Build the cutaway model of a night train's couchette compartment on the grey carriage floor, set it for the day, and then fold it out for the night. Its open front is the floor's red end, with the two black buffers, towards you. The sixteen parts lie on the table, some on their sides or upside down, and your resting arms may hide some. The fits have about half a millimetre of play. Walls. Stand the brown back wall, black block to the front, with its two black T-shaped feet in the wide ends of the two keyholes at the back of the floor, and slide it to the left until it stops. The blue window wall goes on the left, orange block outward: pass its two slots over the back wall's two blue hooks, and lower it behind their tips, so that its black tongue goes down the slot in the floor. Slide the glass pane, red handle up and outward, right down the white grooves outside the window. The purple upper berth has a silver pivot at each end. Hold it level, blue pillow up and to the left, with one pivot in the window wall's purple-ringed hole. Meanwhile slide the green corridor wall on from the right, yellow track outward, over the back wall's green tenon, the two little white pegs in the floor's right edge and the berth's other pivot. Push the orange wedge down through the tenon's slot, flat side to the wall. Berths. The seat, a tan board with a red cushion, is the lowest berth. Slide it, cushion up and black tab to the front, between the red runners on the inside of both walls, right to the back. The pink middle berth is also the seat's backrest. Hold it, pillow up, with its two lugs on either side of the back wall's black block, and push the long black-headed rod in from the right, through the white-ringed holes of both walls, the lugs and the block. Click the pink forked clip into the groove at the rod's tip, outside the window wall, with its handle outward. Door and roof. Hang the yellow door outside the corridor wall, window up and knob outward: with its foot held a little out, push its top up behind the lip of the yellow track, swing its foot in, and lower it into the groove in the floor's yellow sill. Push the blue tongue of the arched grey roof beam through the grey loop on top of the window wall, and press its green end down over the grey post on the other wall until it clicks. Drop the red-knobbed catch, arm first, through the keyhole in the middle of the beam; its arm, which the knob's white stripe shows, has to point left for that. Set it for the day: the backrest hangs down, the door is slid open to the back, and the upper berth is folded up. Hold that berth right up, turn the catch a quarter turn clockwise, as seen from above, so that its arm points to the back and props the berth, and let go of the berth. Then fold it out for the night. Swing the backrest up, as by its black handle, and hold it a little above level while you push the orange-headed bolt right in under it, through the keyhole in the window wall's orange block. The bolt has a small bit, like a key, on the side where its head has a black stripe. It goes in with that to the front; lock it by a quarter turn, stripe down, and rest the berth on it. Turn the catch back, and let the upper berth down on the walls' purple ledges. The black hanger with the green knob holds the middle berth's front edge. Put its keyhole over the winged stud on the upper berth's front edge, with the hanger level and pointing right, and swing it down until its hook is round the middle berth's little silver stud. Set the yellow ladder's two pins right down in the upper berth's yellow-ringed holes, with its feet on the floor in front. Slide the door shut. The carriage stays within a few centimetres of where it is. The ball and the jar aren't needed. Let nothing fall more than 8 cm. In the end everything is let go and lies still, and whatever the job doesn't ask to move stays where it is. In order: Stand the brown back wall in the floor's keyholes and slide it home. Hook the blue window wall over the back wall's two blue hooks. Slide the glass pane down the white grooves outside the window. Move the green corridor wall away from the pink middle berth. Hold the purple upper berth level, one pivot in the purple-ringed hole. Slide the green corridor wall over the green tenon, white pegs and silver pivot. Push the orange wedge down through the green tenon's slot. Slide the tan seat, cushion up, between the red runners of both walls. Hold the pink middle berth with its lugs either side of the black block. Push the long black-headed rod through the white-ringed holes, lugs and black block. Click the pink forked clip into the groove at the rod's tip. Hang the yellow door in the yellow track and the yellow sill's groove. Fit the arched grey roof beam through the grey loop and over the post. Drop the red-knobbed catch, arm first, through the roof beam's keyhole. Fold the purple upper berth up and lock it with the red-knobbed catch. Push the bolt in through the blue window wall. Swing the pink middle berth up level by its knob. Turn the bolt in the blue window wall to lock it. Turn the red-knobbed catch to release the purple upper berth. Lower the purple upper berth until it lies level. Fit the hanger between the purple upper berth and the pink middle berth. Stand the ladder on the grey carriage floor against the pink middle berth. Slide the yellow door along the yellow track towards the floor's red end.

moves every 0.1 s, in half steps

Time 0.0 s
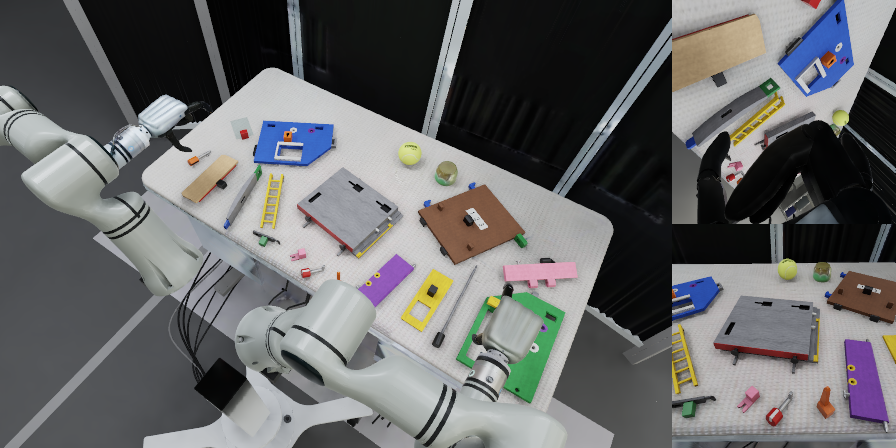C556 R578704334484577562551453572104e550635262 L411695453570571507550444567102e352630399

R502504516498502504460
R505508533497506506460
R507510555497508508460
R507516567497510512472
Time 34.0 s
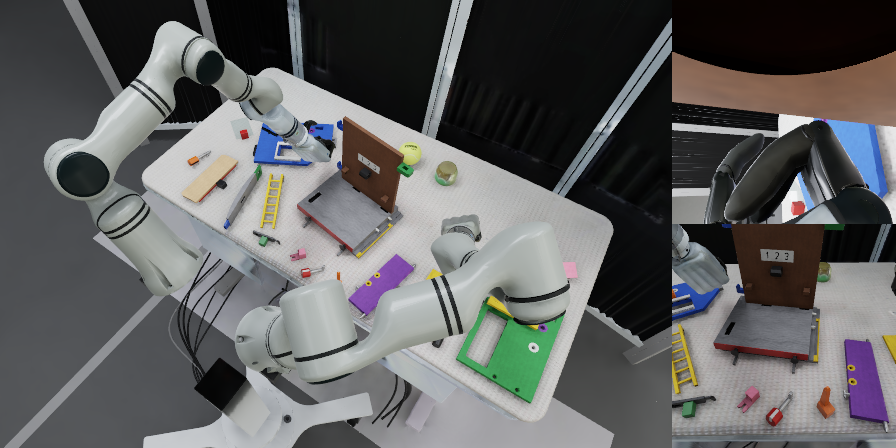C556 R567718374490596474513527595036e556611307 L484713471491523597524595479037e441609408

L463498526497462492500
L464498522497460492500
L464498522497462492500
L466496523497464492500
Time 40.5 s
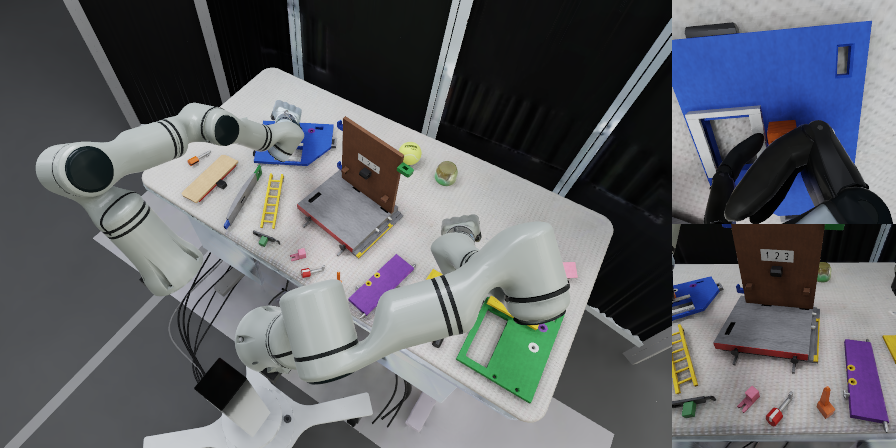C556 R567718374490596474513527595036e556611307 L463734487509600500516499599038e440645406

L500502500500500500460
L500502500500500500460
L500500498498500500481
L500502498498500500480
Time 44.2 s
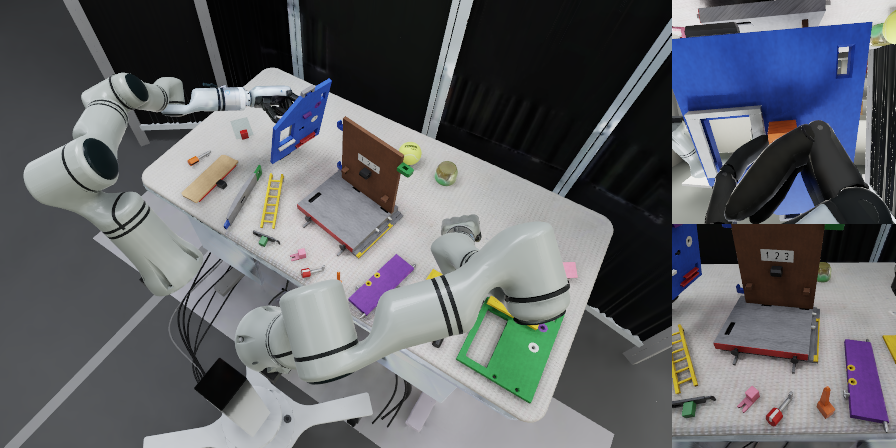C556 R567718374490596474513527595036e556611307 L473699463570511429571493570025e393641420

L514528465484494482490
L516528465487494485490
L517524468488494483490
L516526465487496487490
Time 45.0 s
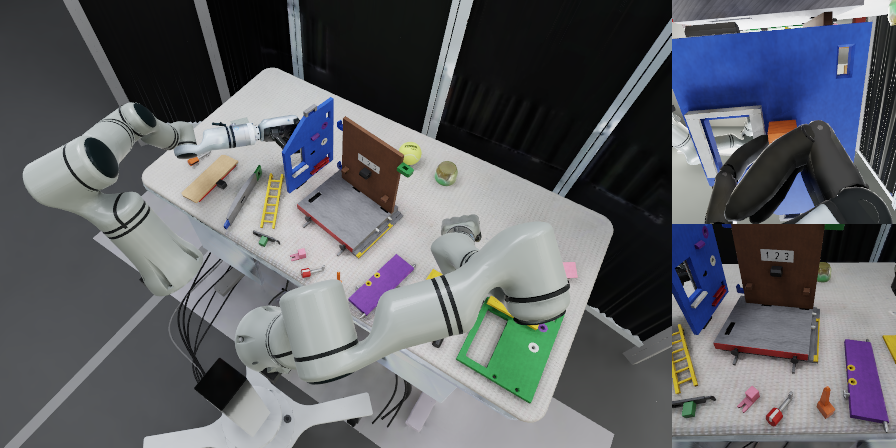C556 R567718374490596474513527595037e556611307 L480708449573491433567492574025e394654415

L507504495
L504502498
L506502497
L509504495
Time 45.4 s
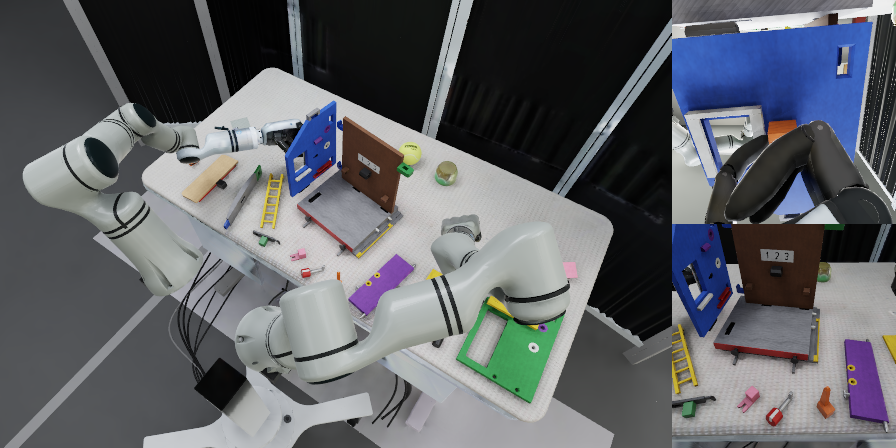C556 R567718374490596474513527595037e556611307 L482708448573491433567492574025e394654415

L508502497
L508502499
L506500499
L504500500
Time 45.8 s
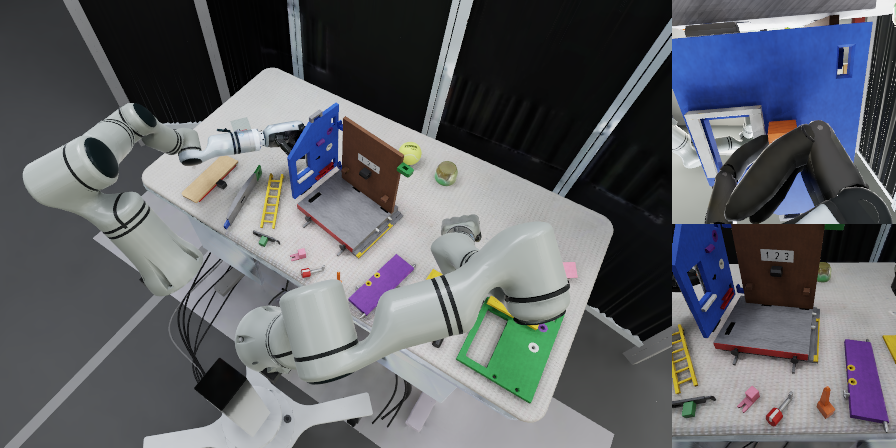C556 R567718374490596474513527595037e556611307 L483709446574491433567492574025e394654415

hold
L499500506
L499500506
L500500504
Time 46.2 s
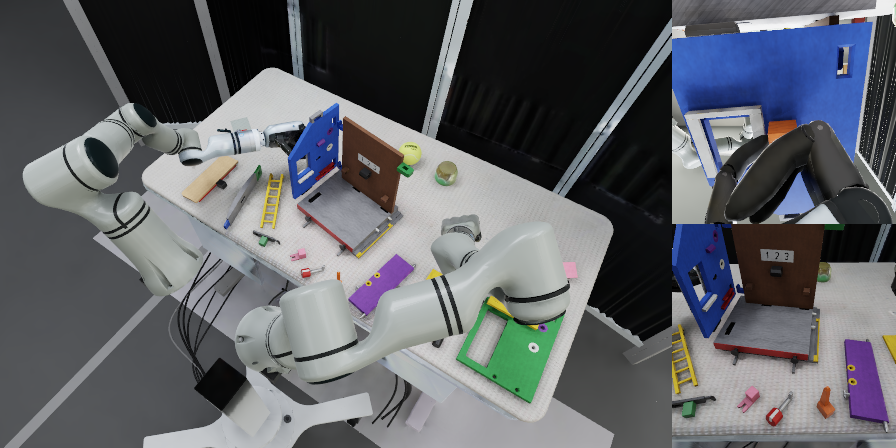C556 R567718374490596474513527595037e556611307 L483709446574491433567492574025e394654415

hold
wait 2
L504500498500500498490
L509498495
L513498491498502498490
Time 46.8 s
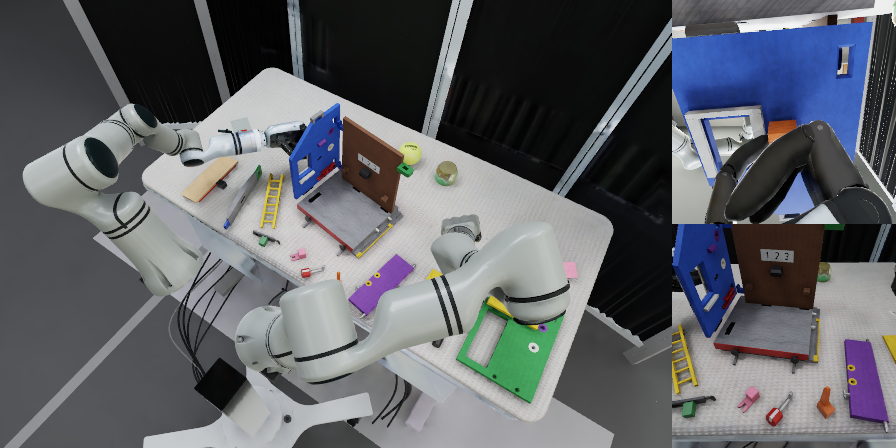C556 R567718374490596474513527595037e556611307 L484709446574490433567492574025e394654415

L513498491
L507502493
L507502493
L507500495
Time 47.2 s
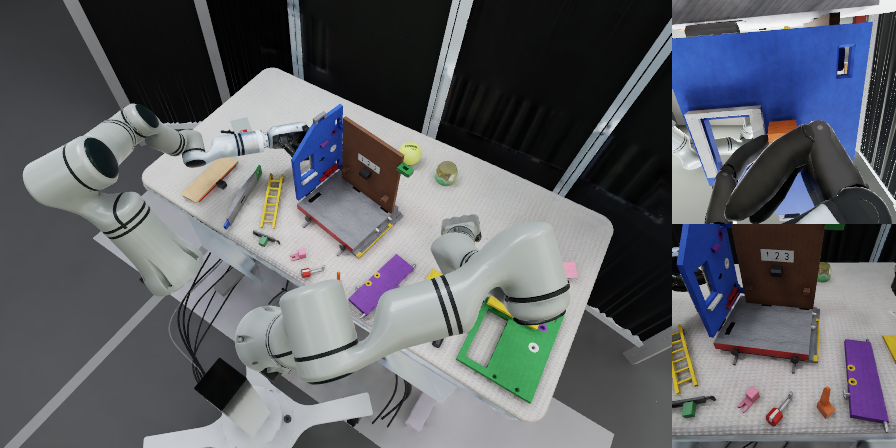C556 R567718374490596474513527595037e556611307 L486709445573490433567492574025e395654415

L509500493
L509500493
L507500495
L505500494
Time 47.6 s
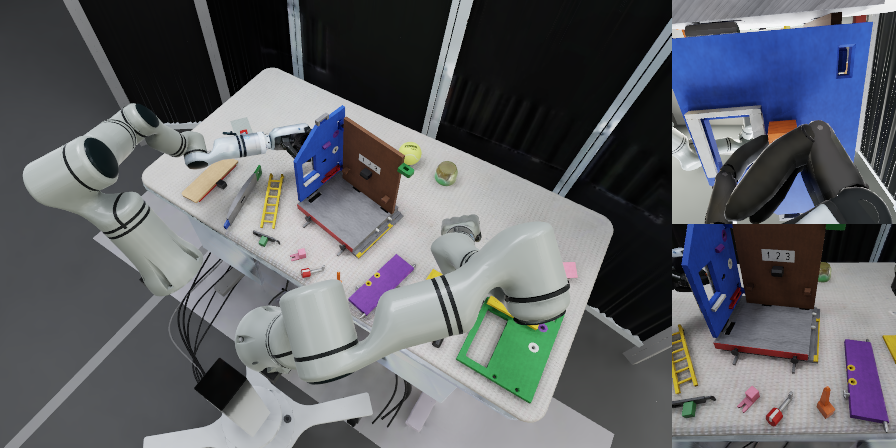C556 R567718374490596474513527595037e556611307 L487709444573490433567492574025e395654415

L502500496
L500500500
hold
hold
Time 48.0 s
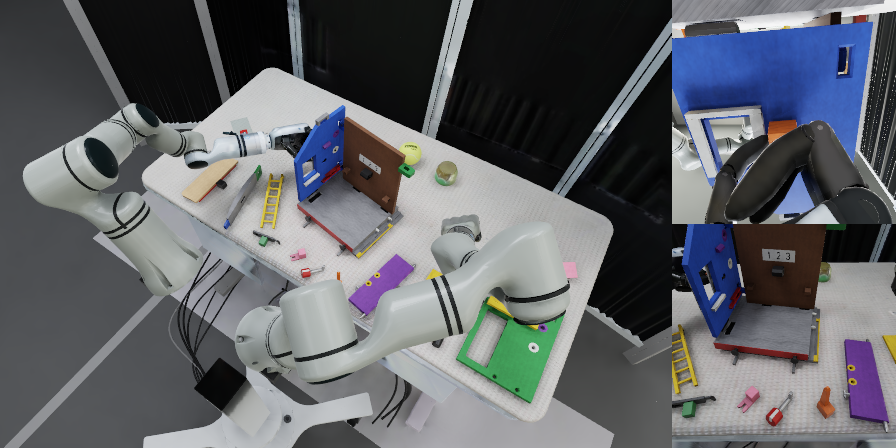C556 R567718374490596474513527595037e556611307 L487709444573490433567492574025e395654415

hold
hold
L505500494
L507500493
L509500491
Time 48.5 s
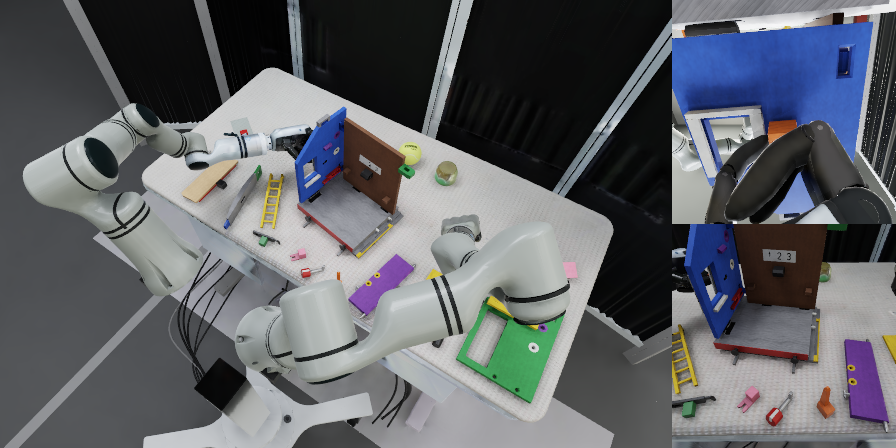C556 R567718374490596474513527595037e556611307 L488709443573490432567492574025e395654415

L509498491
L511498491498500502490
L509498493
L504498496
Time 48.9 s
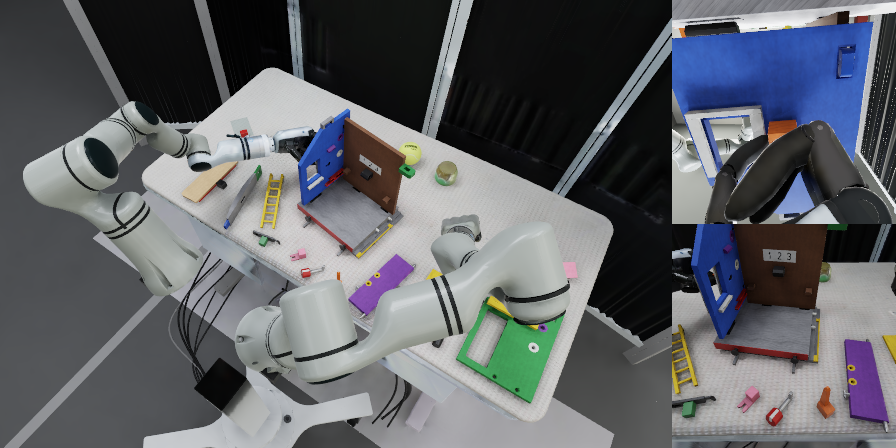C556 R567718374490596474513527595037e556611307 L490709441573490432567493574025e395653416

hold
hold
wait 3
L500502502
L498504502500498500490
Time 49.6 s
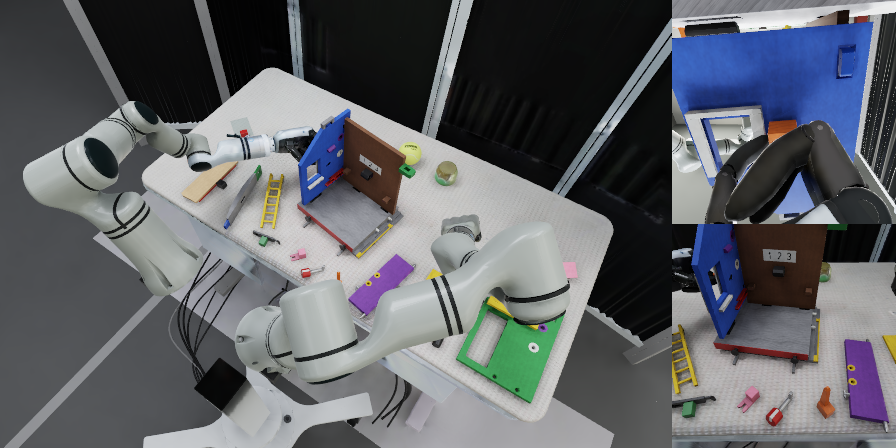C556 R567718374490596474513527595037e556611307 L490709441573490433567493574025e395653416

L498506502
L500508500
L500510498
L500514498
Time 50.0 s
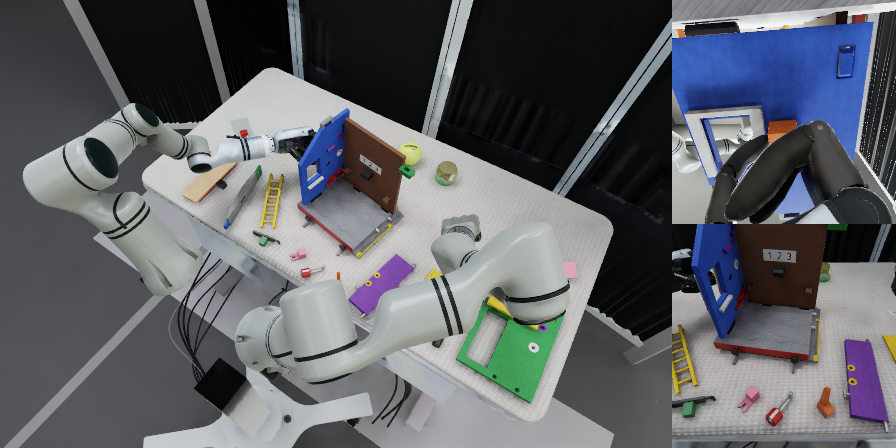C556 R567718374490596474513527595037e556611307 L490709442574489433566492574025e395654415

L500500500
L500500500500500500490
hold
hold
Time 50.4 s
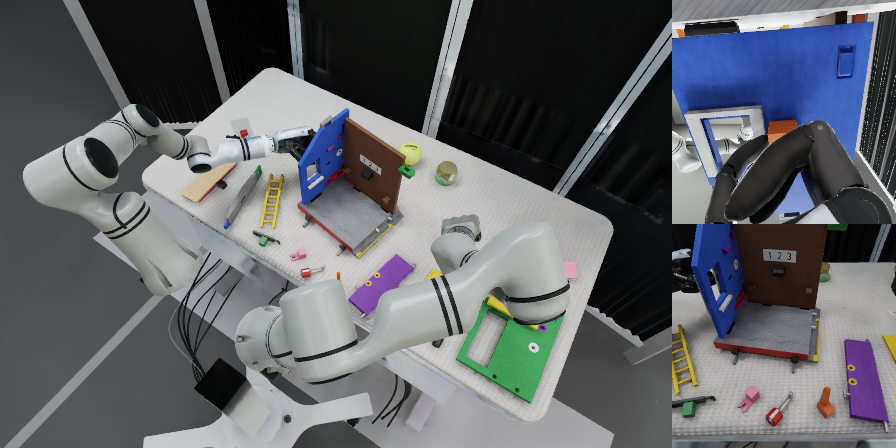C556 R567718374490596474513527595037e556611307 L489709442574489433566492574025e395655415

hold
hold
L500504498
L498506496498502502490
L498506496
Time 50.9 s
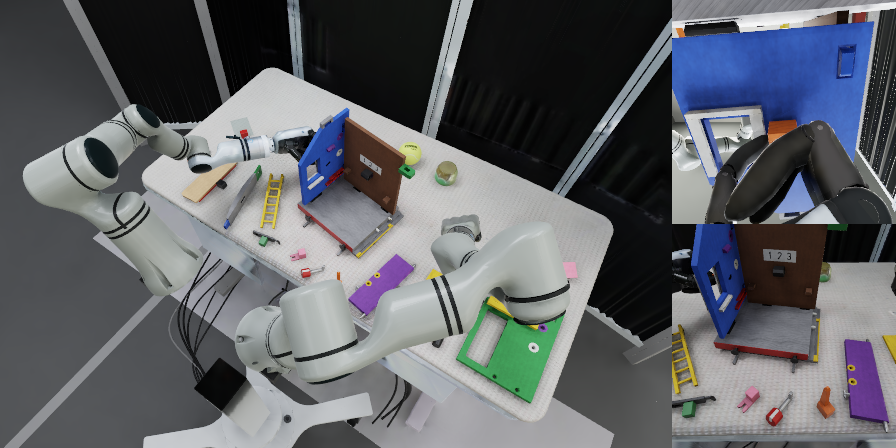C556 R567718374490596474513527595037e556611307 L489709442573488433566492574025e396655415

L498506496
L498506498
L498506498
L498506496
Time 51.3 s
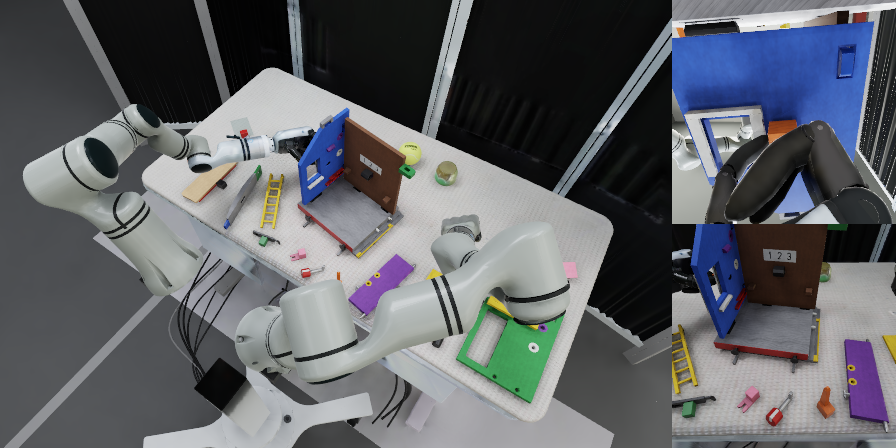C556 R567718374490596474513527595037e556611307 L489709442573488433567493574025e396655415

L498506496
L498504498
L498504498
L498504498
L500504498
L500504498
L500504500
L502504502
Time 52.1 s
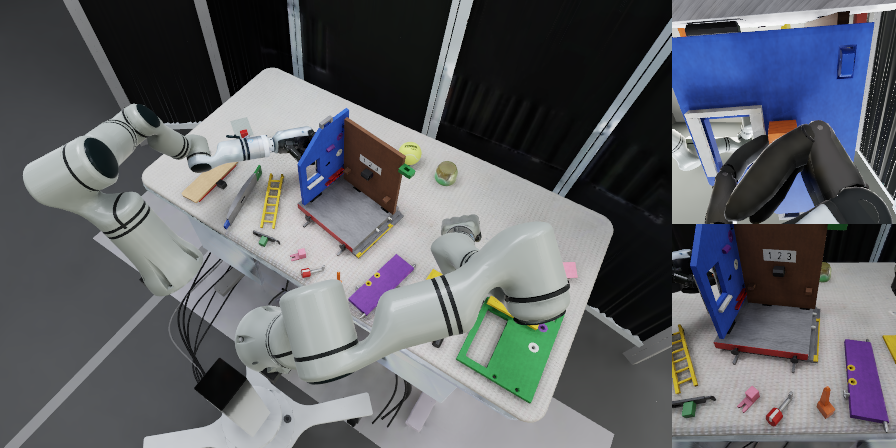C556 R567718374490596474513527595037e556611307 L489709442573488433567493574025e396654415

L502504500
L500504500
L500504500
L500504500
L500504500
L500504500
L500504500
L500504500
L502504498
L504504496500496502490
L504504496500498502490
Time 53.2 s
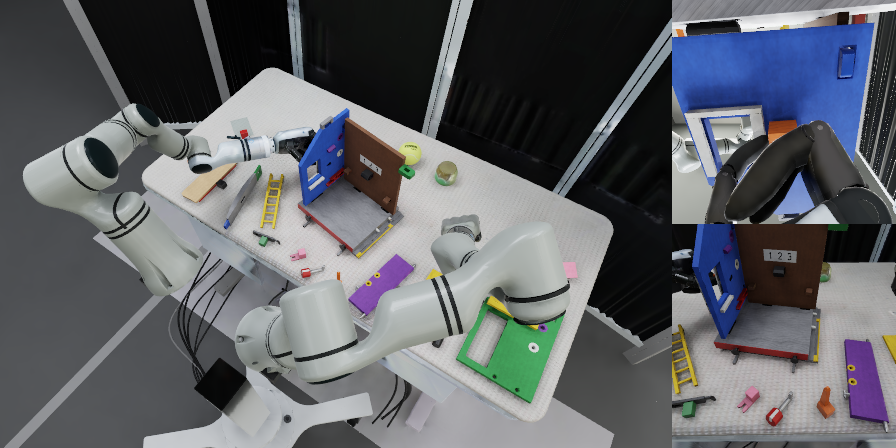C556 R567718374490596474513527595037e556611307 L490709441574489433566493574025e395654415

L500504496
hold
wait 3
L498502504
L497504506500500504490
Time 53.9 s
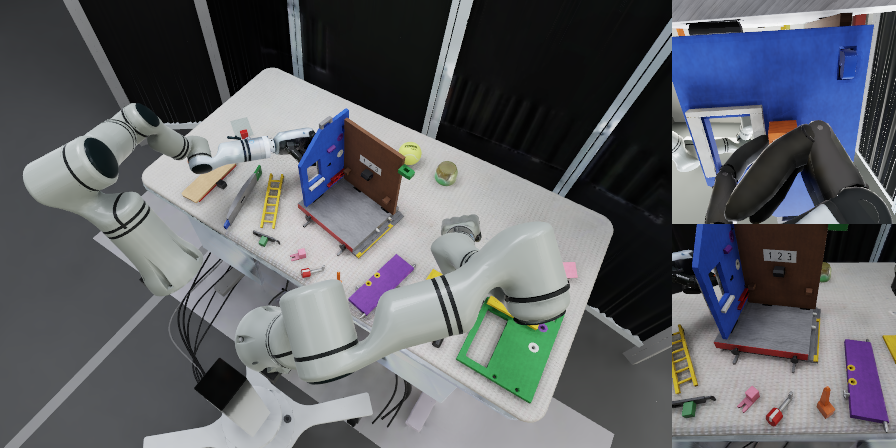C556 R567718374490596474513527595037e556611307 L490709441573489433567493574025e395654415

L497504508
L495504508
L495504508
L497504506
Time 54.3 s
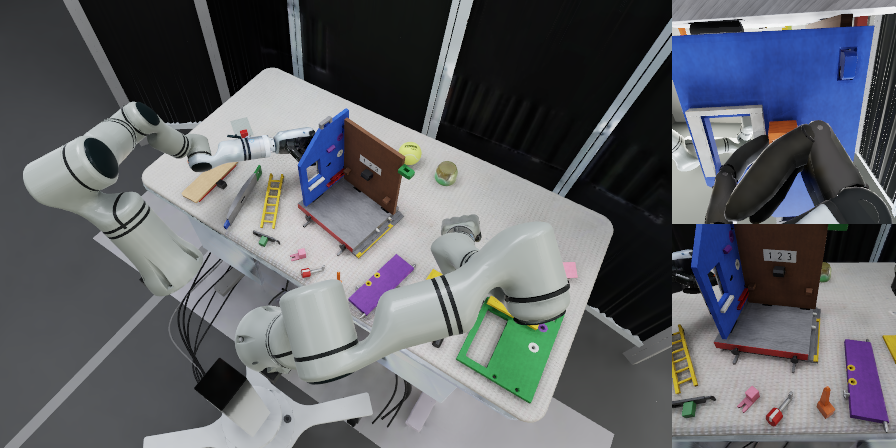C556 R567718374490596474513527595037e556611307 L490709441573489433567494574025e395654416

L497504506
L497504506
L497504506
L497504508
L497504506
L497504506
L500504504502498504490
L502504502502496504490
L502504500
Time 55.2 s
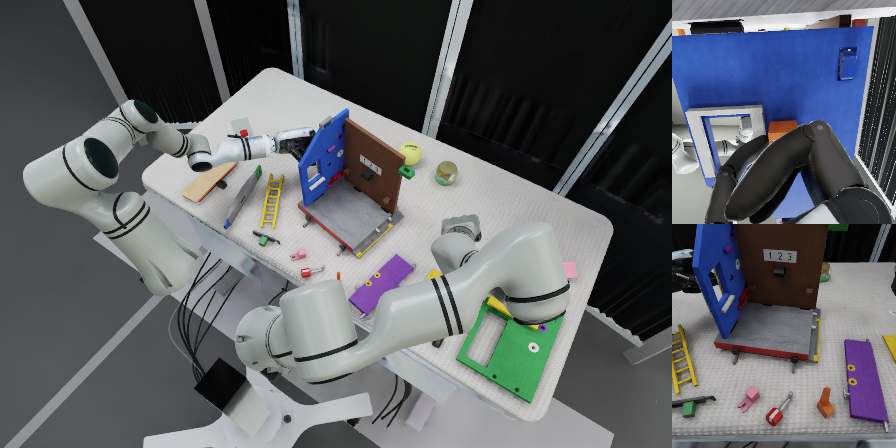C556 R567718374490596474513527595037e556611307 L490709441574491433566494574025e395653416

L500504496500500502490
L500504498
hold
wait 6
L500502502500502504490
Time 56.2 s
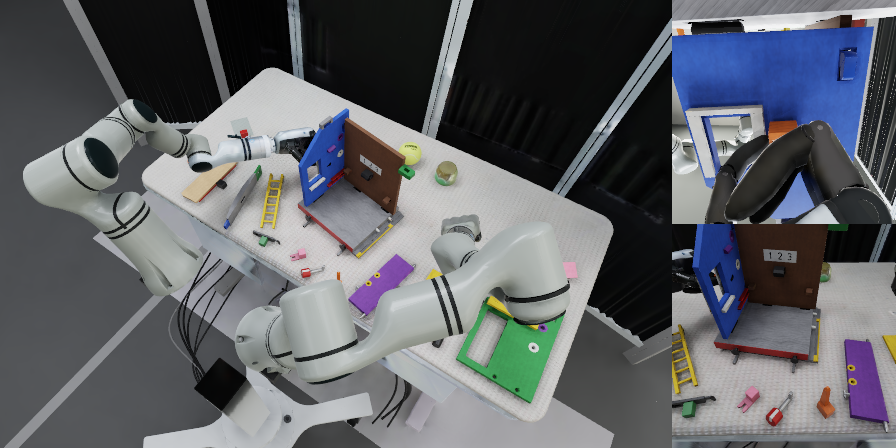C556 R567718374490596474513527595037e556611307 L490709441574491433567495574025e395652416

hold
L500504502
L500508502502500502490
L500510502
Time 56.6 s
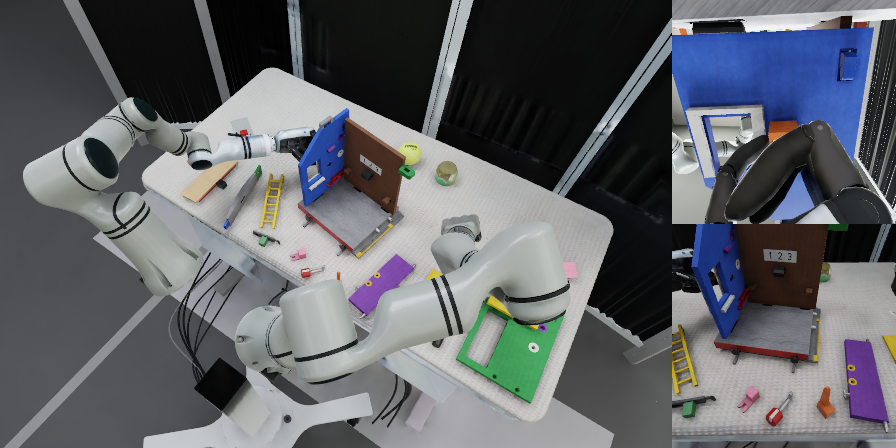C556 R567718374490596474513527595037e556611307 L490709441573492433567495574025e395652416

L500512502
L500500500500500500490
hold
hold
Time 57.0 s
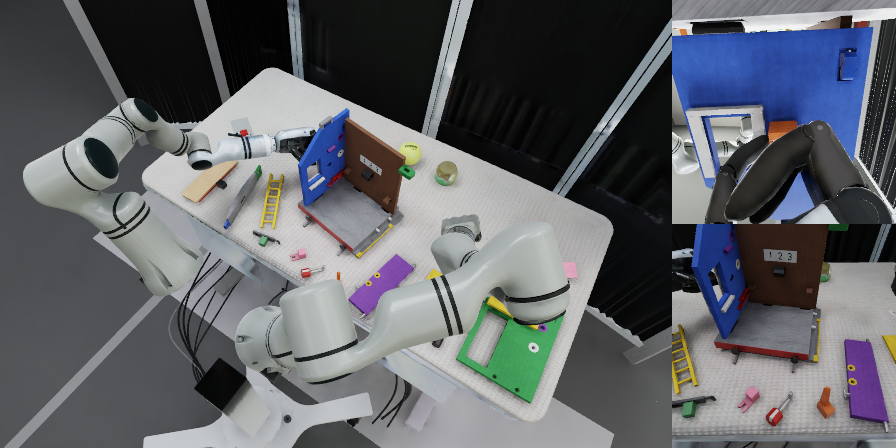C556 R567718374490596474513527595037e556611307 L490709441573492432567495574025e395652416

hold
hold
L500500500502500502490
L502498500501500506490
hold
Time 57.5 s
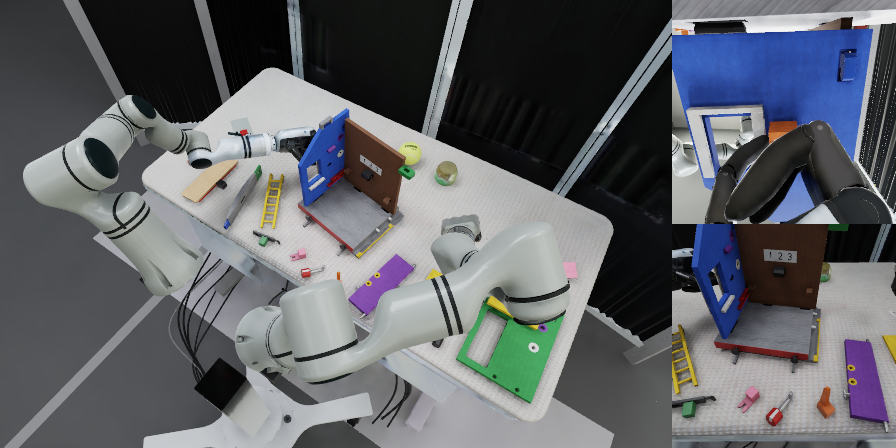C556 R567718374490596474513527595037e556611307 L490709441573494432568496574025e395650417

hold
hold
hold
L502500504502500502490
L499498506501500506490
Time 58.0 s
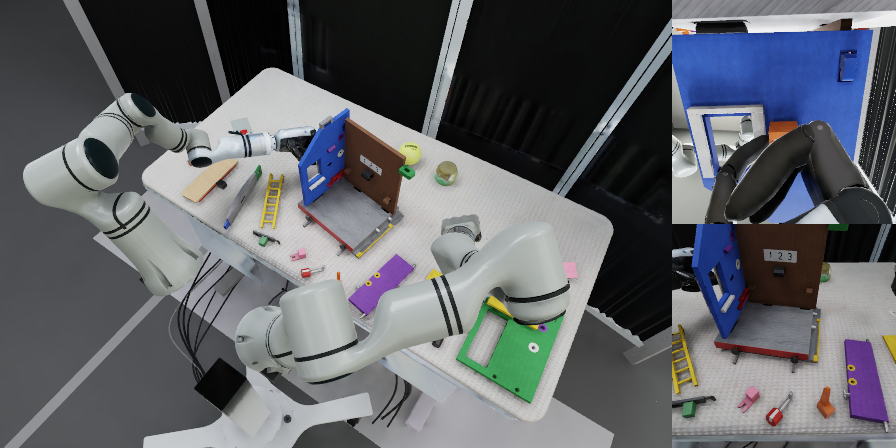C556 R567718374490596474513527595037e556611307 L490709441573495432568497573025e394650417

L500502504
L500504504
L500506504
L500510504
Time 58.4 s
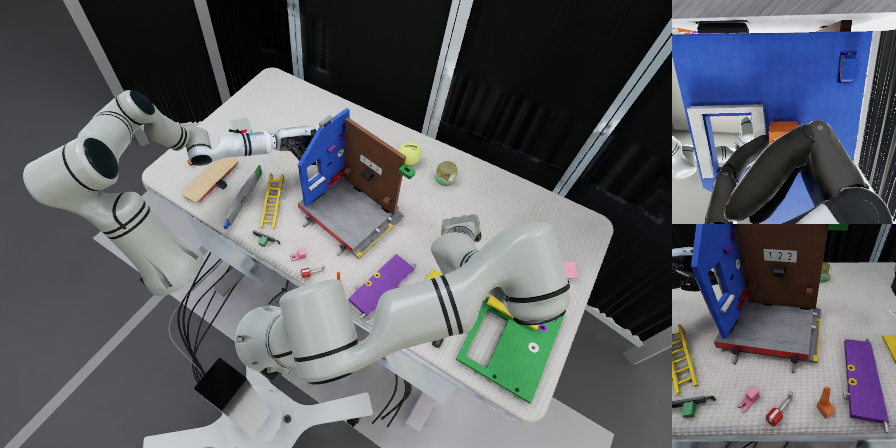C556 R567718374490596474513527595037e556611307 L490709441573496432568497573025e394649418

L500500500
L500500500500500500490
hold
hold
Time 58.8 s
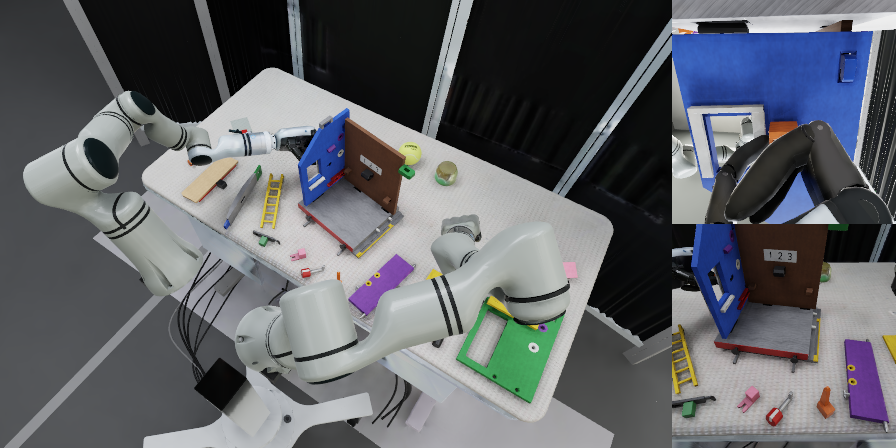C556 R567718374490596474513527595037e556611307 L490709441573496432568497573025e395649418

hold
hold
L500500504500500502490
L497498508502498504490
L497498508
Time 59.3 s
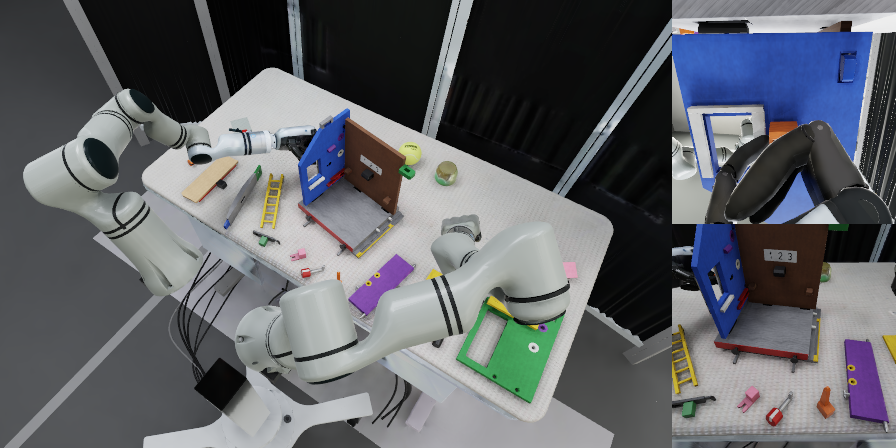C556 R567718374490596474513527595037e556611307 L490709442573498432568497573025e394648418

L497498508
L497498506
L497498506
L499498506
L499498506
L499498506
L500500504
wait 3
L502500502500498502490
L504500504
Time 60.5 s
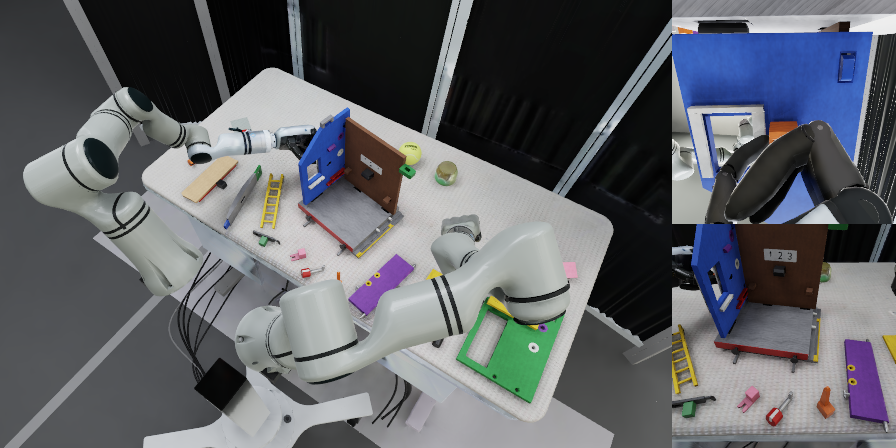C556 R567718374490596474513527595037e556611307 L490709442574498432568498574025e394647418

L504502500
L504502498
L504502498
L504502496
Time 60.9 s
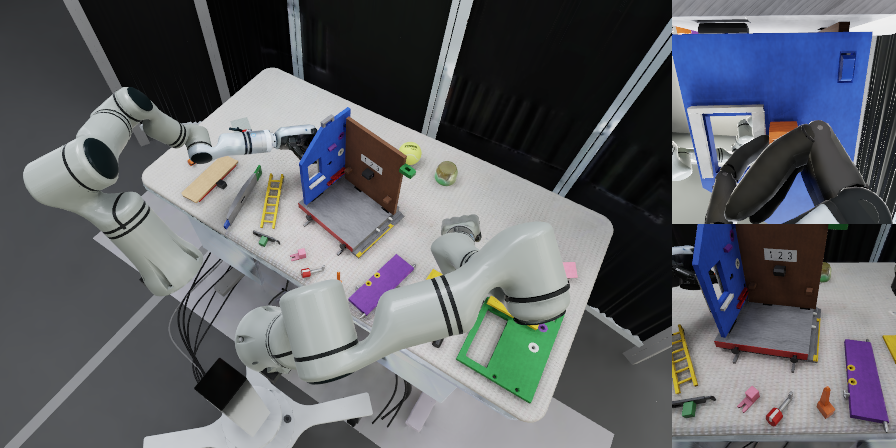C556 R567718374490596474513527595037e556611307 L490709442574498433567498574025e394647418

L502502496
L502502496
L502502496
L502502496
L502502496
L502502496
L502502496
L502502496
L501500494500504502490
L501500494502506502490
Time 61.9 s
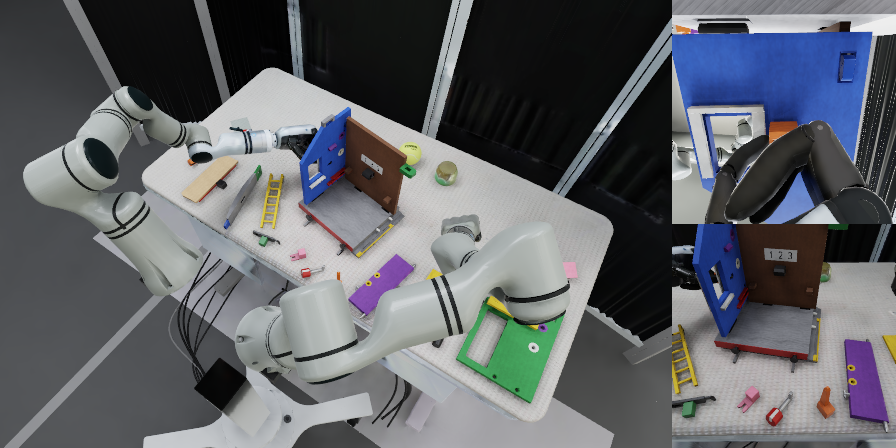C556 R567718374490596474513527595037e556611307 L490709442574498432568499574025e394647419

L499502494
L499502492
L501500492
L501500494
L501502494
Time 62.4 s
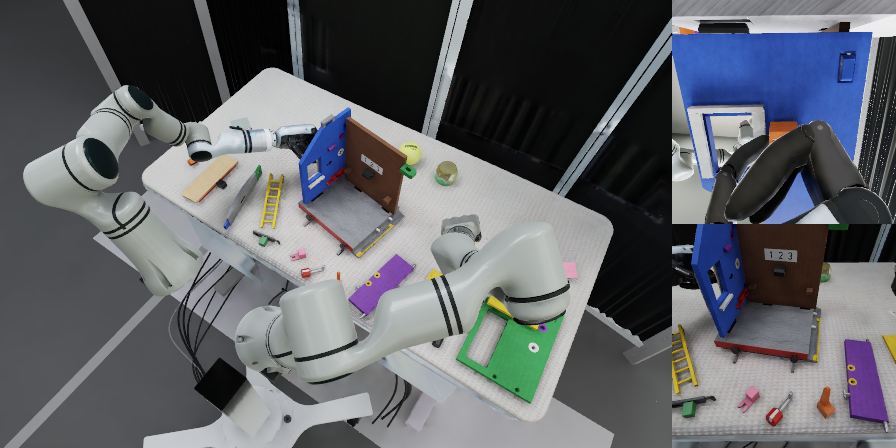C556 R567718374490596474513527595037e556611307 L490709442573499432568498573025e394646419

L501502494
L501500494
L503500494
L502500496
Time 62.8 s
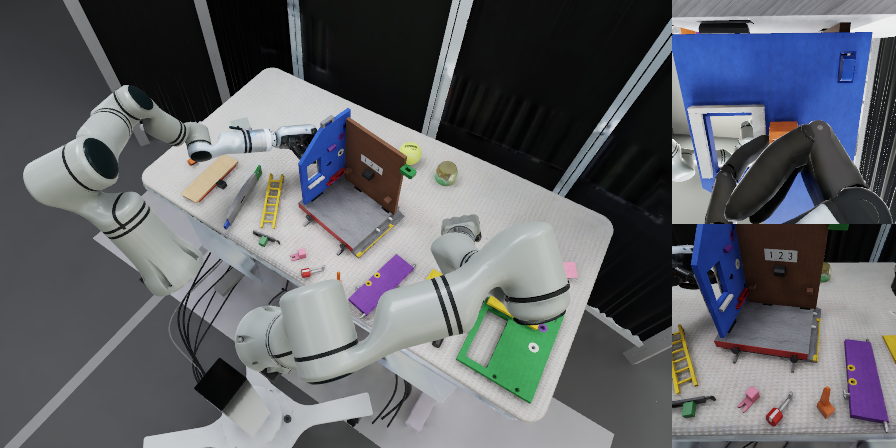C556 R567718374490596474513527595037e556611307 L490709442573500431569498573025e394646419

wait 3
L498502500500498502490
L496502502
L495500506
L497500510500496500490
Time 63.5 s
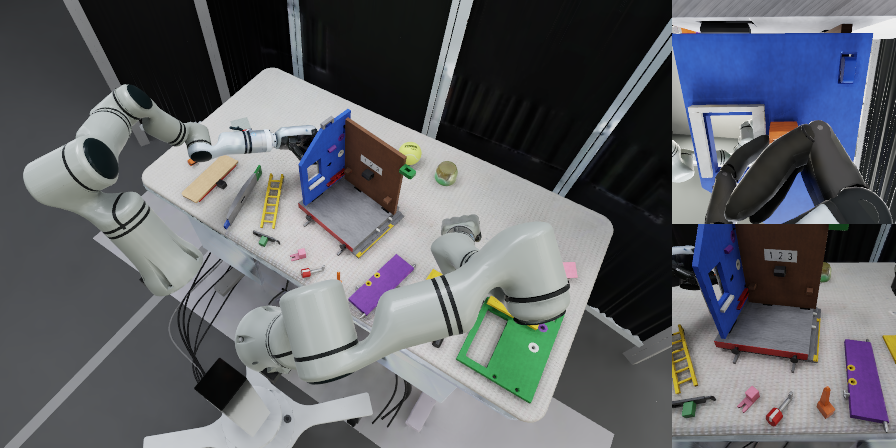C556 R567718374490596474513527595037e556611307 L490709441573500431569499573025e394646419

L497500510
L499498510
L499498510
L499498510
L499498510
L499498510
L497498510
L497498508
L497498508
L497498508
L500500504
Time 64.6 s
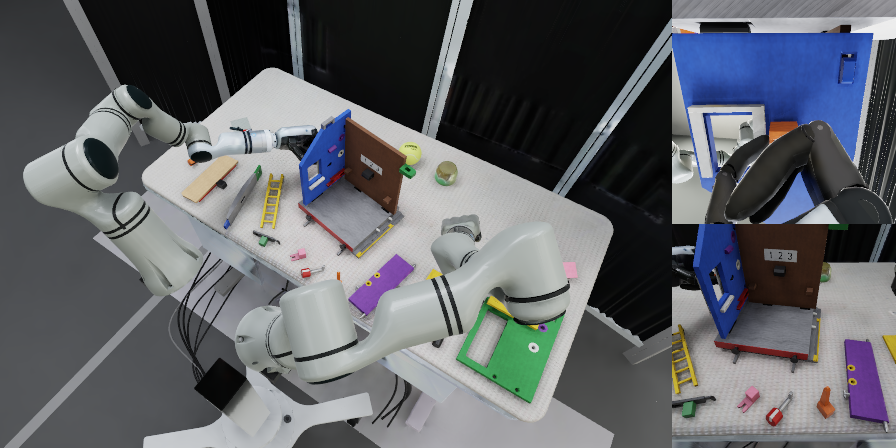C556 R567718374490596474513527595038e556611307 L490709442573501432568499573025e394646419

L502500502500500500490
L504500498
L506500497
L504500496
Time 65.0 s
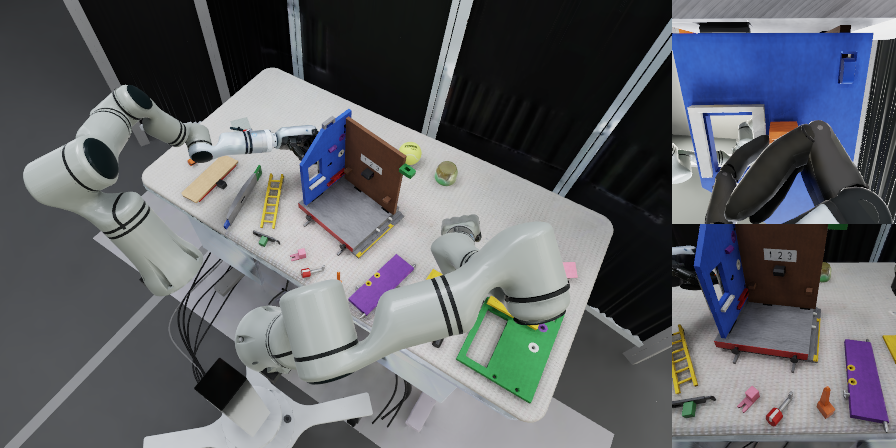C556 R567718374490596474513527595038e556611307 L491709442573500432568499573025e394646419

L504500496
L504500496
L504500496
L502500496
L502500496
L502500496
L502500496
L500500496
L496500496
L494500497
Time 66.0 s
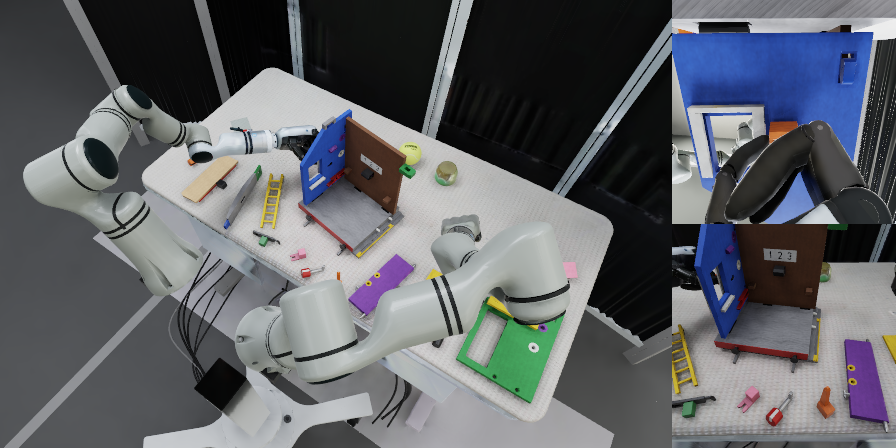C556 R567718374490596474513527595038e556611307 L490710442574500432568499574025e394646419

L494500499498500500490
L496498502
L495498506
L495498506502502500490
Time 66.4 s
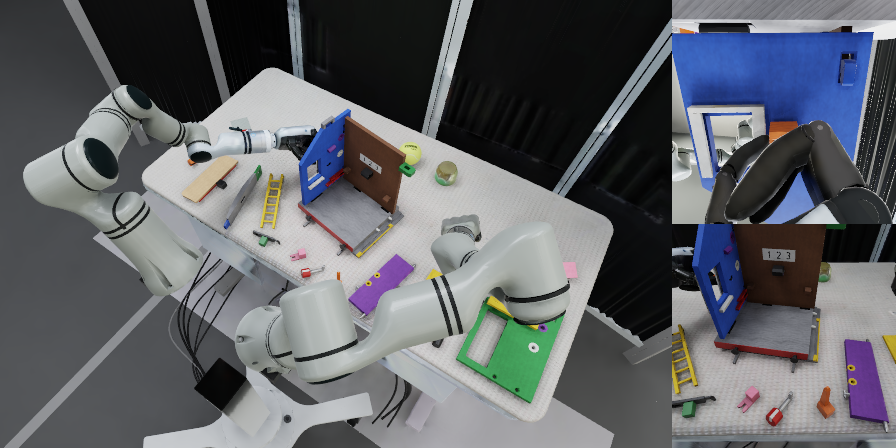C556 R567718374490596474513527595038e556611307 L490710442574499432568500574025e394646419

L498498504
hold
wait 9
L502500500
L504502498
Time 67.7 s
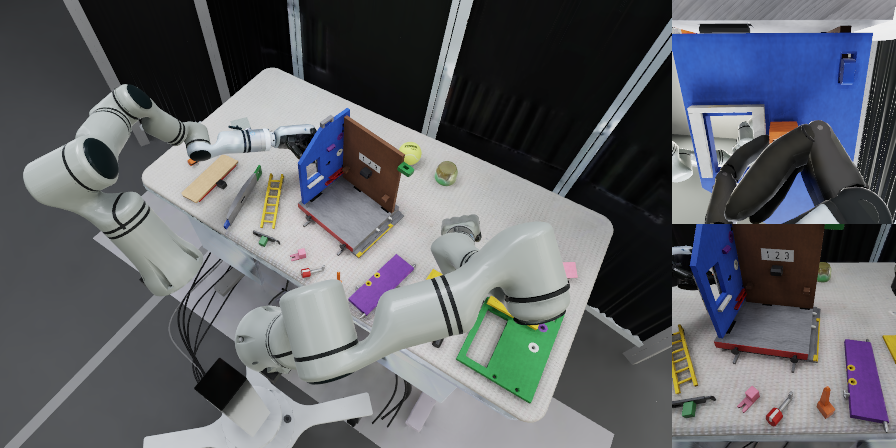C556 R567718374490596474513527595038e556611307 L489709443573500432568499573025e394646419

L504506498
L504508496
L504510498
L502512498
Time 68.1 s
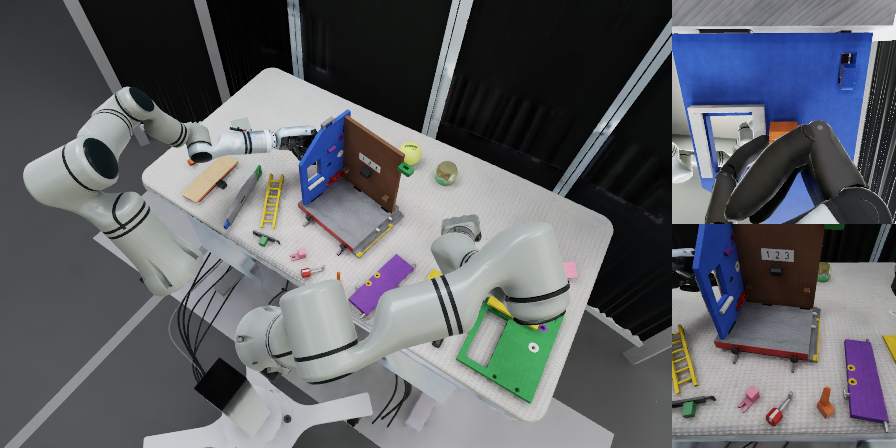C556 R567718374490596474513527595038e556611307 L490711442573500432568499573025e395647418

L502510500
L500508500
L500504498
L500504498
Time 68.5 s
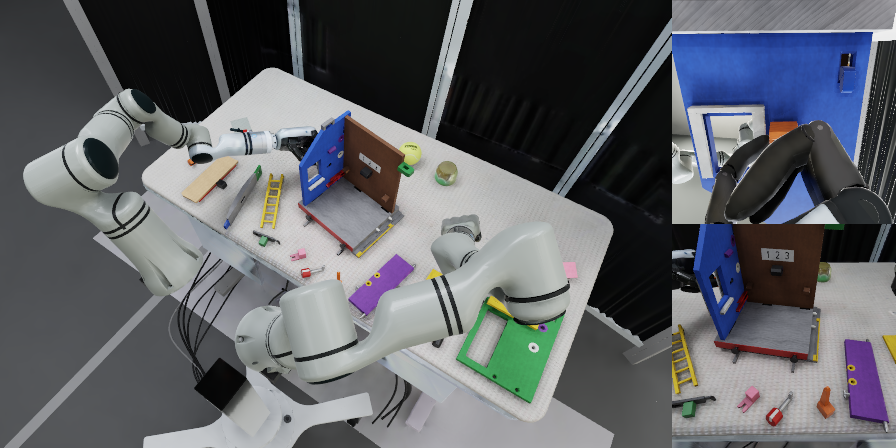C556 R567718374490596474513527595038e556611307 L490711442573500432568499573025e395648418

L500504498
L500504498
L500504500
L500500500
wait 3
